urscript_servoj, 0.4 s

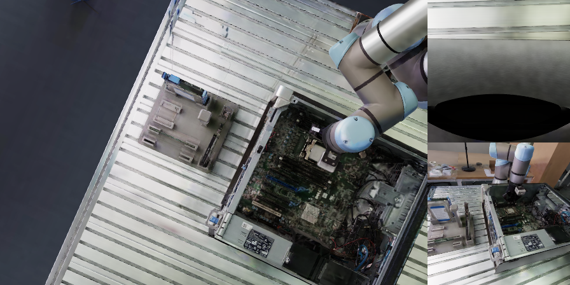R joints 58 -105 150 -135 -90 151, 294 -24 51, 0 0 -100, 2 100 0, 0. Camera 481 -278 1494, -4 -2 -100, -40 92 0
servoj([1.0205, -1.8386, 2.6146, -2.3496, -1.5757, 2.6285])
rq_move(255)

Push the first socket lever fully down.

servoj([1.0231, -1.8212, 2.6226, -2.3748, -1.5760, 2.6313])
